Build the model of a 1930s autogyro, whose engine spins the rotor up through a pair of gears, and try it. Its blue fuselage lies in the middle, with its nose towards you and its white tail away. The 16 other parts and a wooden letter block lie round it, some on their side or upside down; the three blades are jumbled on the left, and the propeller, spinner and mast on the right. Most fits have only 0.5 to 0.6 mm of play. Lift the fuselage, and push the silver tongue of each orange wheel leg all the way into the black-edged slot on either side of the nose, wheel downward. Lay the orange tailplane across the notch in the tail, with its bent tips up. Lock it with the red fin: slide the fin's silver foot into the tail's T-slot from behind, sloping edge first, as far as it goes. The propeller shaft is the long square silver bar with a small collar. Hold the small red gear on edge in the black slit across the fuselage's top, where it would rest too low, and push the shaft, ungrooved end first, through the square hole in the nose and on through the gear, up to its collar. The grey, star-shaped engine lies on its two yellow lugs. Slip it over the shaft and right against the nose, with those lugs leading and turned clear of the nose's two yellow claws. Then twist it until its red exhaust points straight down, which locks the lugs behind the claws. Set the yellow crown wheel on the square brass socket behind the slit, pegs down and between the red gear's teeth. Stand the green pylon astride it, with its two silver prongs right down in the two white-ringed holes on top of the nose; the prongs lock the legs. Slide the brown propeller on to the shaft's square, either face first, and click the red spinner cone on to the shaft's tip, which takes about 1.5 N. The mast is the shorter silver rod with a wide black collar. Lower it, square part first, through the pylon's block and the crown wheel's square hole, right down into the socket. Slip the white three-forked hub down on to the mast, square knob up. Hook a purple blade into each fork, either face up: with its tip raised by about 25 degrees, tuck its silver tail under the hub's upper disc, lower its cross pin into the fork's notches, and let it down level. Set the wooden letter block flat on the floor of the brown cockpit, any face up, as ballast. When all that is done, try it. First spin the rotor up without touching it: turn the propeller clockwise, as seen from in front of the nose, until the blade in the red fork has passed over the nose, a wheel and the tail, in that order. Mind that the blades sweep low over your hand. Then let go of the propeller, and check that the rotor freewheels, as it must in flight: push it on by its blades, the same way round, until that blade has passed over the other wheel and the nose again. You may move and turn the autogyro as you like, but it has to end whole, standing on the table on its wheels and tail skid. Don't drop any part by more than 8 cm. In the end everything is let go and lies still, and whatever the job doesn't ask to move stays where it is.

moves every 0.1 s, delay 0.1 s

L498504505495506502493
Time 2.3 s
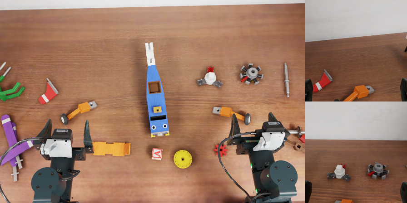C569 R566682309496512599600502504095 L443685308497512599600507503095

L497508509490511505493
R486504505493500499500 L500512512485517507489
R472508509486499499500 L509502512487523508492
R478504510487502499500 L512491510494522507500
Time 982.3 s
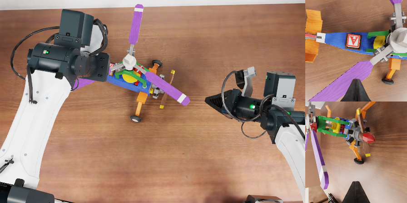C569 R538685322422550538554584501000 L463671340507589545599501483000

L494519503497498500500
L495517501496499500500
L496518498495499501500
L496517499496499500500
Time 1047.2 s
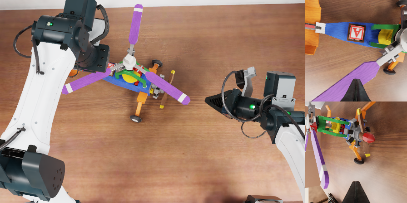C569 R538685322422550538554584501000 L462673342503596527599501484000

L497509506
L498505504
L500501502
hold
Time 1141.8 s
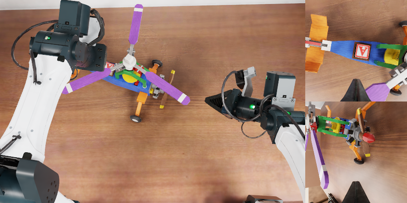C569 R538685322422550538554584501000 L460675348505590543599501487000

hold
hold
hold
hold
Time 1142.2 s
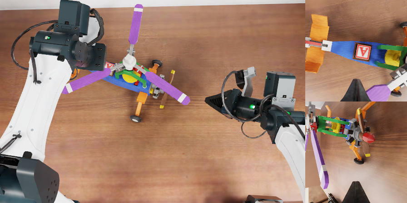C569 R538685322422550538554584501000 L460675348505590543599501488000

L500509500
L500519500
L500527496
L500527493
L502517484499502501500
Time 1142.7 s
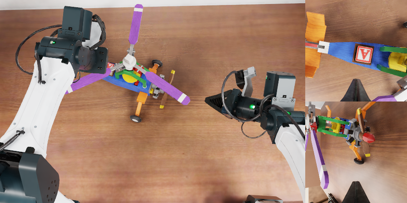C569 R538685322422550538554584501000 L460684349505590543599501488000

L504506474
L510495467502505500500
L515486467504506499500
L521485469504508499500
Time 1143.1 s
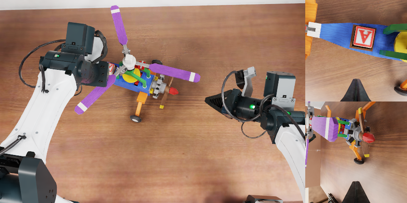C569 R538685322422550538554584501000 L461688340505592540599501486000

L522489473503509500500
L521492477503508500500
L518493481502507500500
L517492485503507500500
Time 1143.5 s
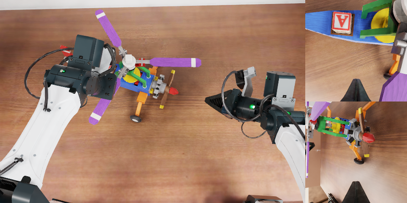C569 R538685322422550538554584501000 L467688333508591540597501478000

L516491487503506500500
L514482488502506500500
L511472490502505500500
L507459494503503499500
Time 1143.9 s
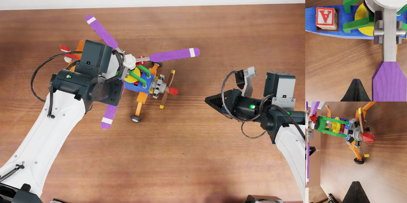C569 R538685322422550538554584501000 L471687329510592537596501473000

L507447502507502498500
L506456503507502498500
L505471501506502499500
L504482499504502499500
